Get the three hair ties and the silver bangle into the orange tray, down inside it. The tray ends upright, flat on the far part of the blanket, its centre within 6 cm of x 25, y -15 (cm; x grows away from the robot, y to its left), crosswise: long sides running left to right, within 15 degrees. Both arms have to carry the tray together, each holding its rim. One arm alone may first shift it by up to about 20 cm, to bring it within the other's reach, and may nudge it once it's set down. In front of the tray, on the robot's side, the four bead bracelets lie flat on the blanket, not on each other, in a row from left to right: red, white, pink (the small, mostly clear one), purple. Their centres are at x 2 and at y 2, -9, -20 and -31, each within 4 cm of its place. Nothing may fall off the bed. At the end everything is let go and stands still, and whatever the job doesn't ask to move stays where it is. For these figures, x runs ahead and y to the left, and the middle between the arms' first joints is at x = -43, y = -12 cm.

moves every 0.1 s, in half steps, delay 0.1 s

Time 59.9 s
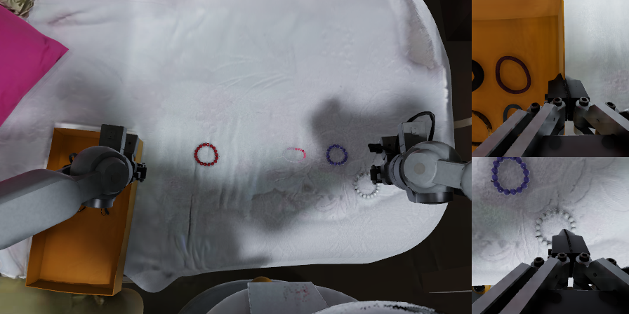C572 R581757317500598519600499504000e641626265 L439761324501595531599503487003e382638255

hold
R513484476500498500526
R526470453500498500526
R524472453500500502523
R515478464500500502509
R506488483
R499496494
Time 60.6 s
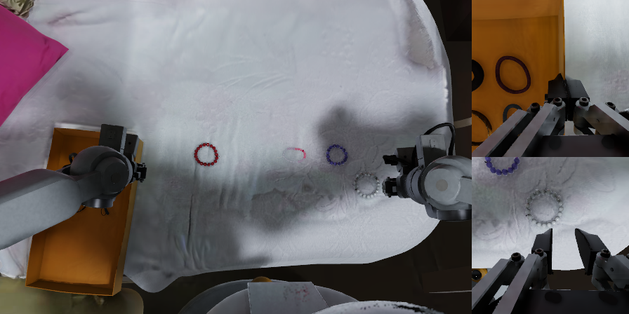C572 R586752309500598519600499504027e646623256 L439761324501595531599503487003e382638255

hold
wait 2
R498534516
R496568532500504500500
R504578531
R509572523
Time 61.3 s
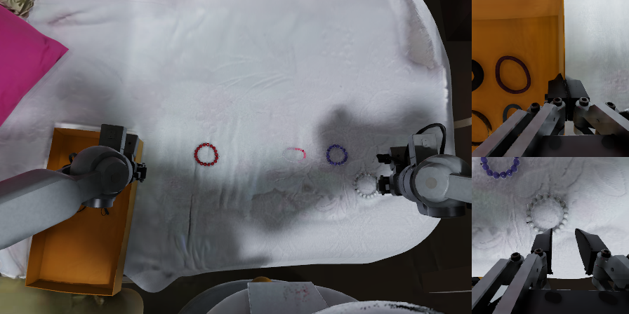C572 R584760312499598520600500503027e643626261 L439761324501595530599503487003e382638255

R508552515
R507538509e489528505
R505524507e496522499
R501516504
R501508506500500500472
